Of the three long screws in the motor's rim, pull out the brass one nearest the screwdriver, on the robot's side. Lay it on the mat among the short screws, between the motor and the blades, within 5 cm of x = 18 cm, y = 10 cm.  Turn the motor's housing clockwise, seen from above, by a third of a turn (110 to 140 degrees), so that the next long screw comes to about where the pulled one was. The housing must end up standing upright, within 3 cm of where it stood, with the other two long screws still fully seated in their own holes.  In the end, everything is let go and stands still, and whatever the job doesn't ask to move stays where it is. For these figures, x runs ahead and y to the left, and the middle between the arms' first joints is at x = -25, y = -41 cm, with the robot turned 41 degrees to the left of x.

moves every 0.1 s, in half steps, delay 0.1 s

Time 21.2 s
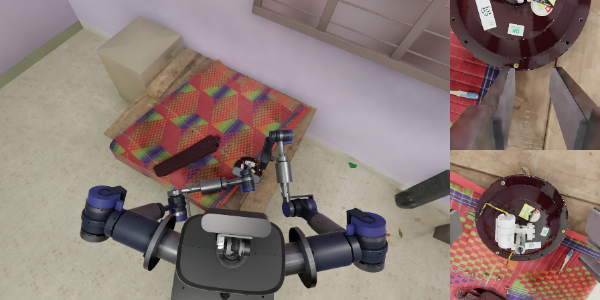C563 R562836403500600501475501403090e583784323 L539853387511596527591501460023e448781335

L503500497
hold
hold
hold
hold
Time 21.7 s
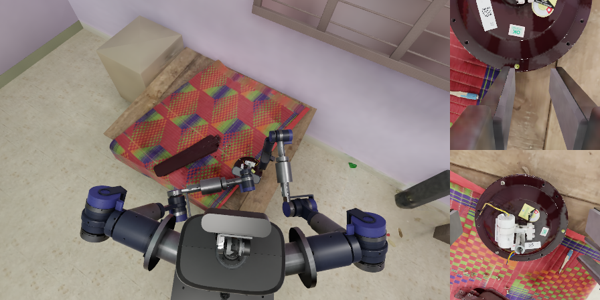C563 R562836403500600501475501403090e583784323 L539853387511596527591501460023e448781336

hold
L498506501
L498512501
L493528502
L488542505500502500500e477498525
L484556506e476498529
L481562512
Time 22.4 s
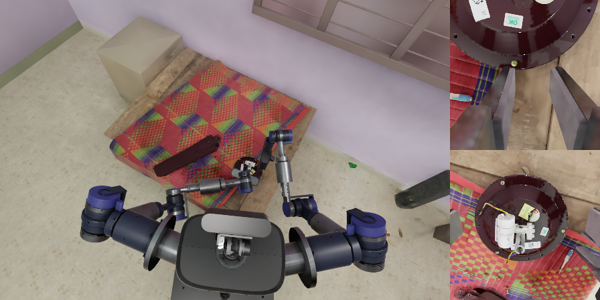C563 R562836403500600501475501403090e583784323 L538861387512596527591500458023e446781337

L486558505
L494550500
L498534500e499494512
L500520500e498492518
L499508504
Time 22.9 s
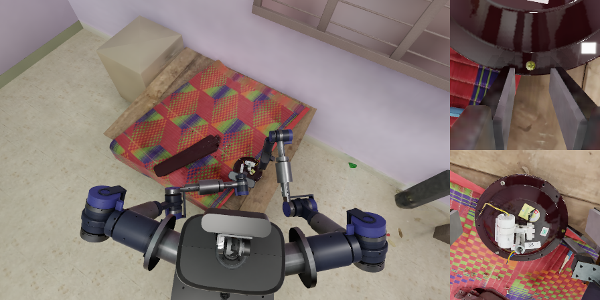C563 R562836403500600501475501403090e583784323 L536872387512596527591501458023e445781338

hold
hold
hold
L497506503
L492512506
L493512504
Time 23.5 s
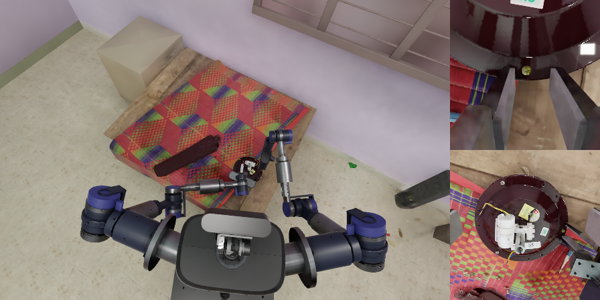C563 R562836403500600501475501403090e583784323 L535873389512595527591500458023e445780340

L498512501e496494516
L500508500500500500483e496492516
L500502502500502500483
L499498498
L497498497
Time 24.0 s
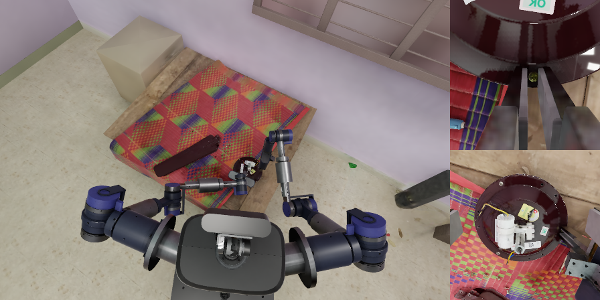C563 R562836403500600501475501403090e583784323 L535874389513595527591500458007e444779342

hold
hold
L500492500
L500486500
L498480501
